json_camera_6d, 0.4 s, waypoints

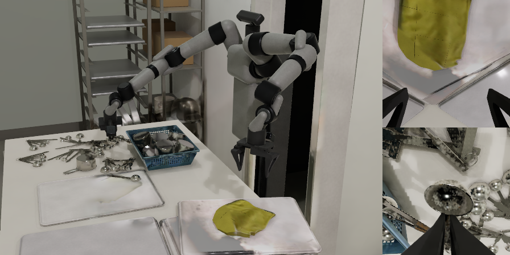R -356 46 2043, -3 85 53, -98 7 -17, 5. L 194 133 1420, -4 96 27, 85 18 -50, 89. Camera 840, 0 -94 -34
{"right": {"position": [-0.356, 0.046, 2.043], "rotation": [0.179, 0.524, -0.833, -0.983, 0.068, -0.169], "gripper": 0.005}, "left": {"position": [0.194, 0.133, 1.420], "rotation": [0.526, -0.210, 0.824, 0.849, 0.177, -0.497], "gripper": 0.089}}

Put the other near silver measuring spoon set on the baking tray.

{"right": {"position": [-0.361, 0.032, 2.040], "rotation": [0.167, 0.529, -0.832, -0.985, 0.051, -0.165], "gripper": 0.000}, "left": {"position": [0.194, 0.133, 1.420], "rotation": [0.526, -0.211, 0.824, 0.849, 0.177, -0.497], "gripper": 0.090}}
